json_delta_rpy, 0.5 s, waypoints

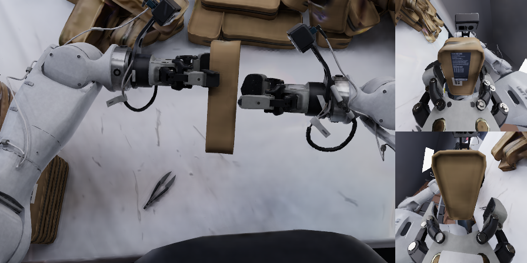R 435 -80 301, 18 98 -9, 48 -16 -86, 112. L 469 -46 315, -17 -98 7, -48 14 87, 84. Camera 183 13 1051, 25 -2 -97, -9 -100 0

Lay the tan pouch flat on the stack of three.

{"right": {"position": {"x": -11.8, "y": -62.9, "z": 6.0}, "rotation": {"roll": 0.0, "pitch": 0.0, "yaw": 0.1}}, "left": {"position": {"x": -9.4, "y": 51.6, "z": -15.4}, "rotation": {"roll": 13.0, "pitch": 0.7, "yaw": 3.2}, "grip": 0.37}}
